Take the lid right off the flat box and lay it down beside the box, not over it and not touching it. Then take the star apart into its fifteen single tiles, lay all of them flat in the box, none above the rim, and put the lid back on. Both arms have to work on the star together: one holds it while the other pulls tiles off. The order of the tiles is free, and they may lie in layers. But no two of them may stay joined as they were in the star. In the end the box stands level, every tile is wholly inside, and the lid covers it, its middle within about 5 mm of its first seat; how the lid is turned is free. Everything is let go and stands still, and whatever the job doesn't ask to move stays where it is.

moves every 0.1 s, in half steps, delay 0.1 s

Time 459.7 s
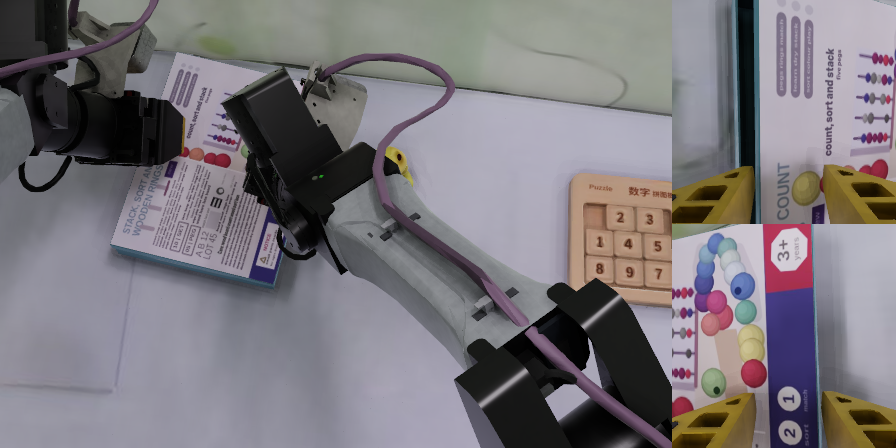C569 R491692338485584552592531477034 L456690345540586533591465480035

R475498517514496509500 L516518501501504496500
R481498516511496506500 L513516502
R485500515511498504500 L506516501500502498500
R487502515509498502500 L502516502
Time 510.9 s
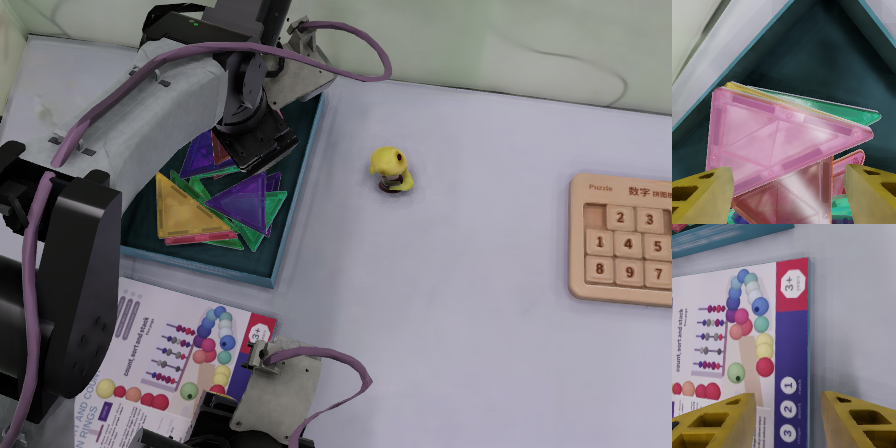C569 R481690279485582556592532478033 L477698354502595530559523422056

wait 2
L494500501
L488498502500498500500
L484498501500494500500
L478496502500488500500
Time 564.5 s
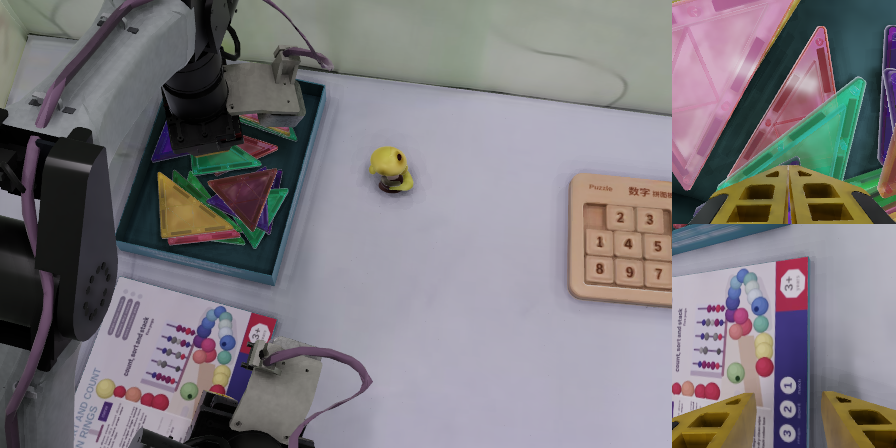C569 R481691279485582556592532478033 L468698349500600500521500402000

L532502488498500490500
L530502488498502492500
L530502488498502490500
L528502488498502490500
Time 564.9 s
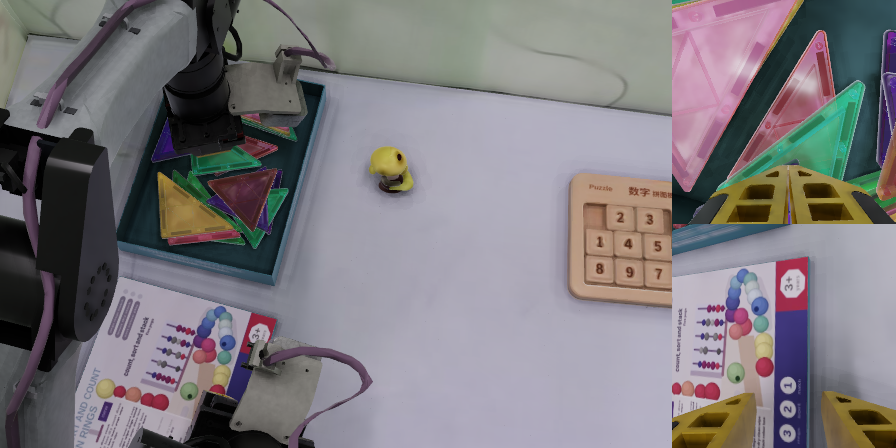C569 R481691279485582556592532478033 L468698349500600500522500402000

L528502486498502492500
L528502486498502492500
L520502490498502490500
L513502493498502490500
L506502497498502490500
L500502498498502490500
L502500498498502490500
L502498498498502492500
L502496498498502492500
L500492498499502494500
L500488498499500494500
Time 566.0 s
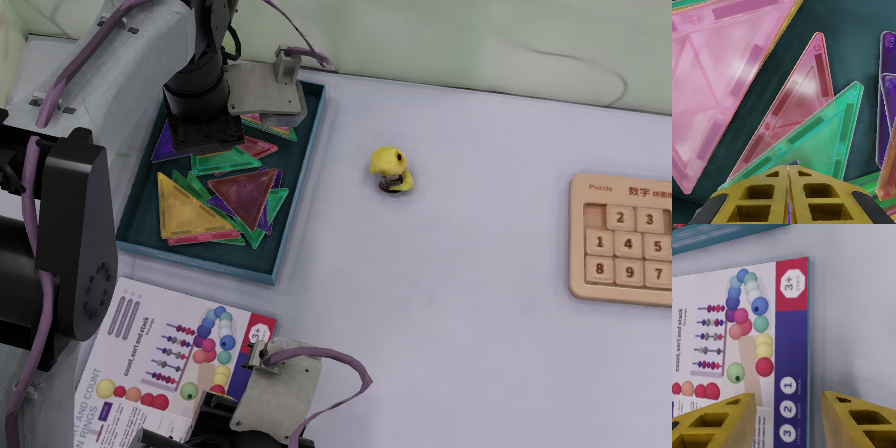C569 R481691279485582556592532478033 L468699349501600500521500402000

L498484498499500494500
L498480500499500494500
L496476503
L497472505501506494514
L494470503501512494509
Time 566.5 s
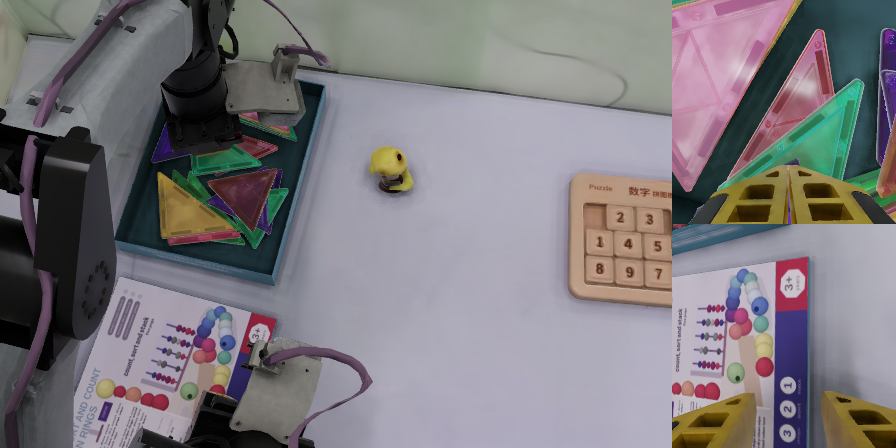C569 R481691279485582556592532478033 L468698349502600500521499402001

L494470503501526494523
L493470503501536494515
L493472505501546494527
L491476506501552494519
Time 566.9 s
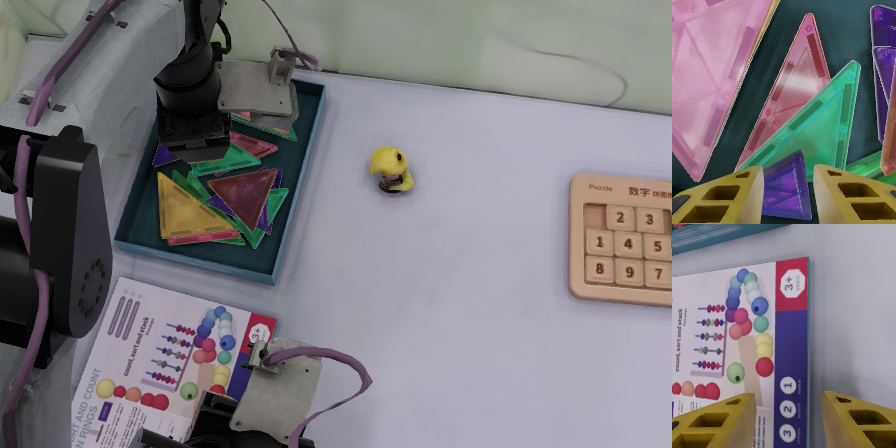C569 R481691279485582556592532478033 L466697349502600499510499400030

L493480503499552494516
L494482501499550494507
L498482498499542494500
L500480498501534494500
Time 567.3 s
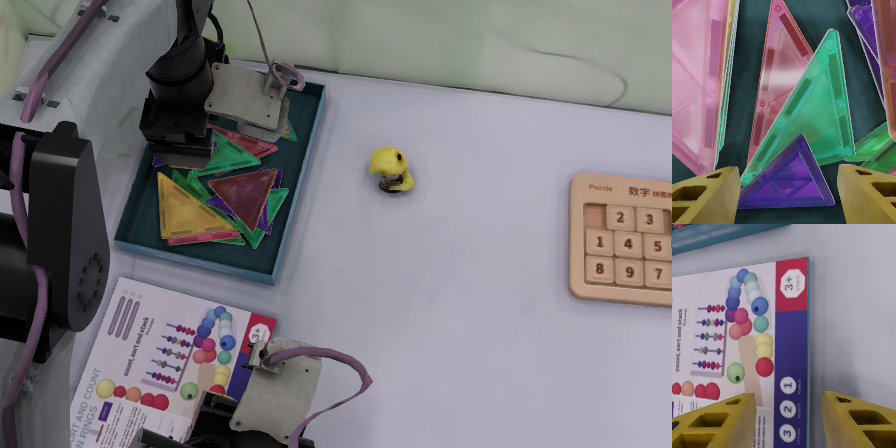C569 R481691279485582556592532478033 L465697350502600498486498401050

L500478500501522494500
L500478500501514494500
L502478500501508494500
L502480502501504494500
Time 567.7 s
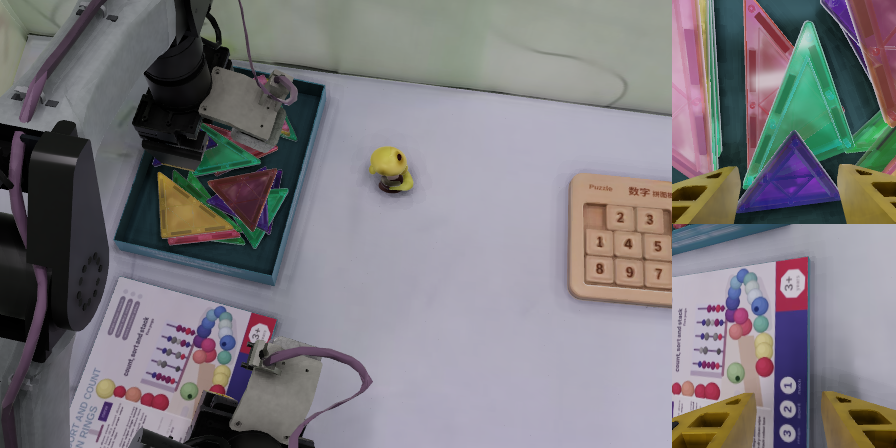C569 R481691279485582556592532478033 L464697350501600497475498403050

L502480502501502494500
L502480502
L502482500
L502486498
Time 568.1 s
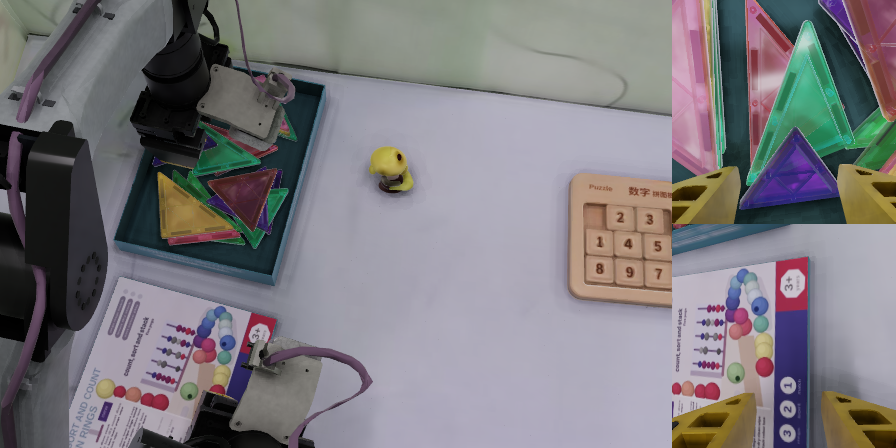C569 R481691279485582556592532478033 L464696350503600497474498403050

L502488498
L502488502
L502488502
L501490504
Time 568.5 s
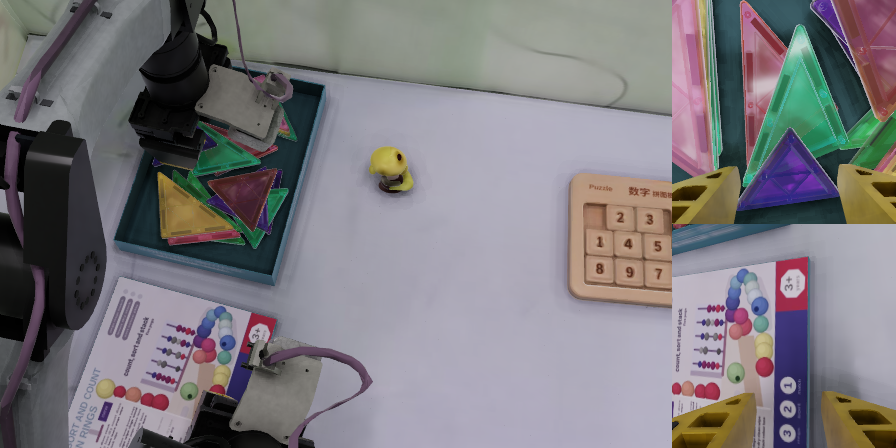C569 R481691279485582556592532478033 L465695350504600496474497403050

L500492502
L500492502
L500492502
L500492502
L500492502
L500494502
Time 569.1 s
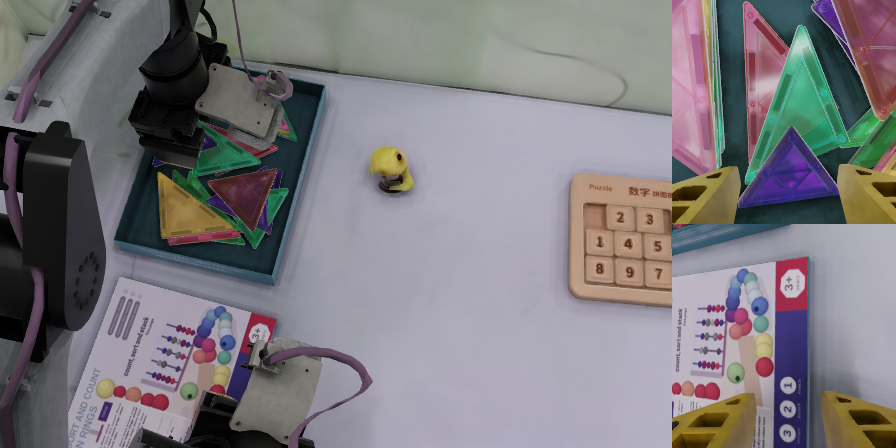C569 R481691279485582556592532478033 L465695350504600497474498403050

hold
hold
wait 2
L500506498504502501500
L498512498506504499500
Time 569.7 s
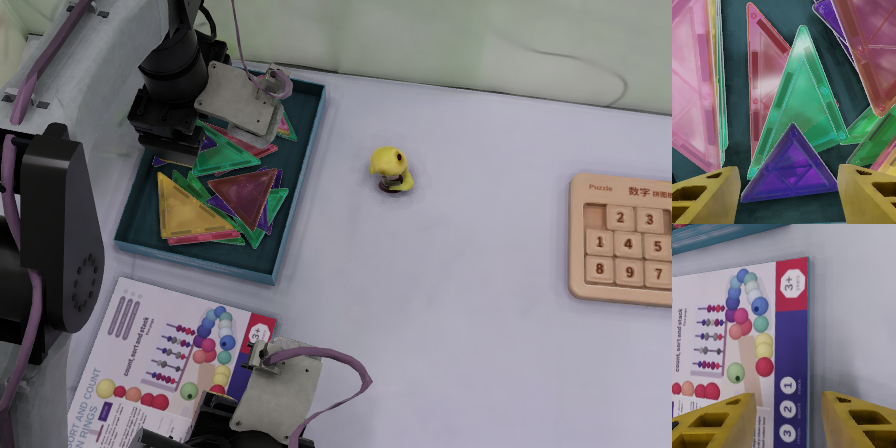C569 R481691279485582556592532478033 L465694350504600498474499403050

L497518496508506498500
L498520498510508498500
L498518502508506498500
L499516504506504499500
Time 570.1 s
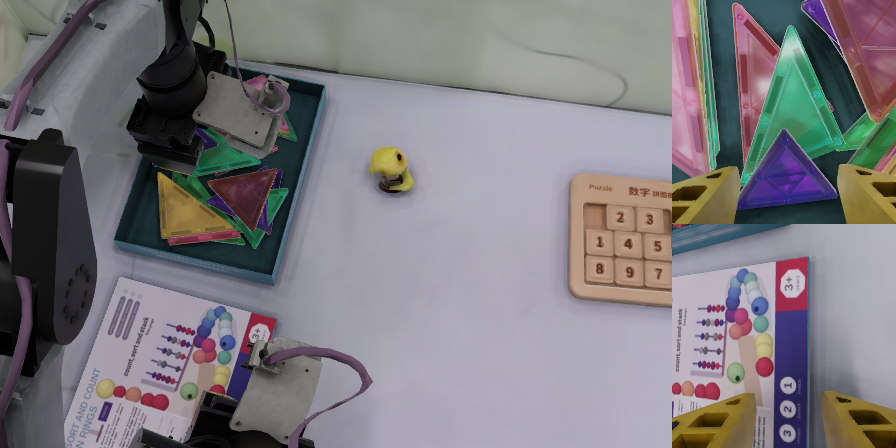C569 R481691279485582556592532478033 L464696348505600500472501404050

L499516506
L498518502
L498518500
L498516498
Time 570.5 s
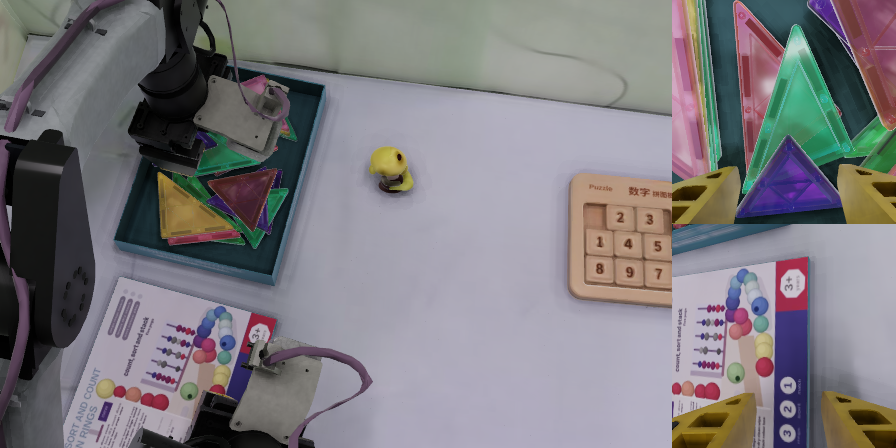C569 R481691279485582556592532478033 L465697349505600502472504404050

L498516498
L497516496
L497514496
L497514494
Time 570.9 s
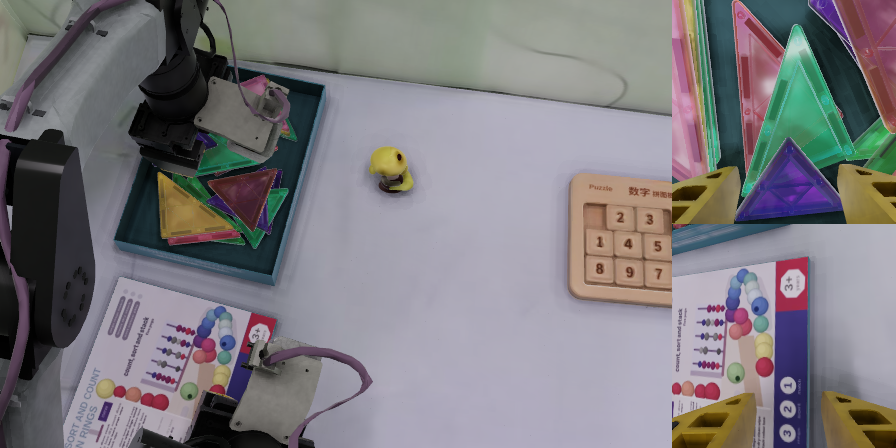C569 R481691279485582556592532478033 L465698349505600503472504404050

L497514494
L497514494
L497510496
L498508498
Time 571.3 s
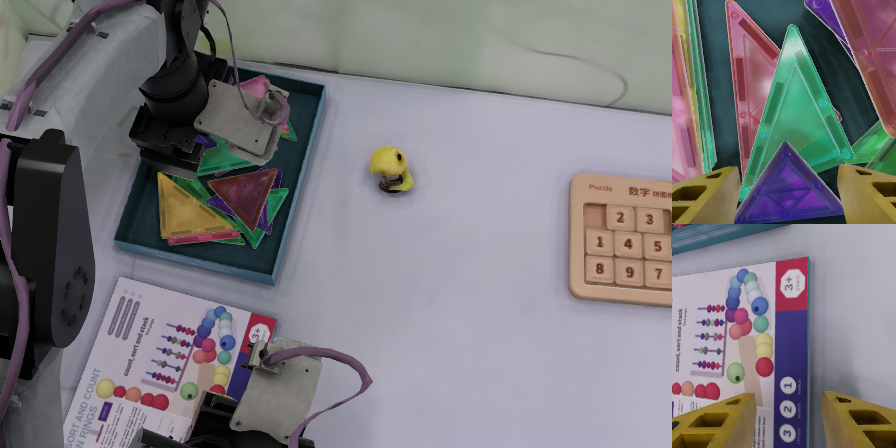C569 R481691279485582556592532478033 L465699349505600502471504404050

L500506498
L500506498
L500506498
hold
